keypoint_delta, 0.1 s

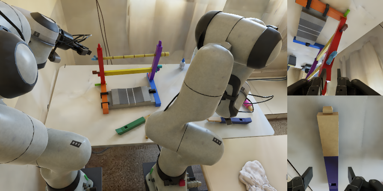R 524 884 661, 51 86 1, 0 -1 100, 71. L -227 590 804, 54 69 48, -66 -1 75, 24. Camera 922, 5 74 67, 100 -7 0

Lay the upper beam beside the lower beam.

R509517504498500502498502493 L500500500497500503503500497
